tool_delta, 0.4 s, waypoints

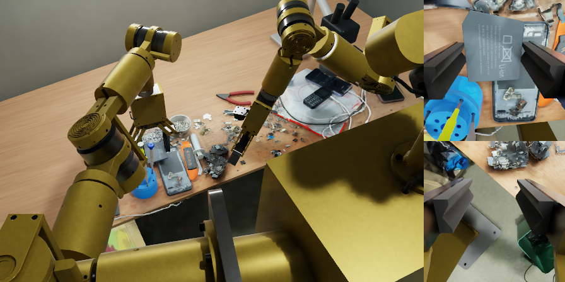R 64 827 671, -25 97 7, 42 4 91, 45. L -160 911 745, 1 100 0, 95 0 32, 58. Camera 953, 0 76 65, 100 0 0

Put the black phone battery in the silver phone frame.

R500500500500500500501 L484531521500500515488
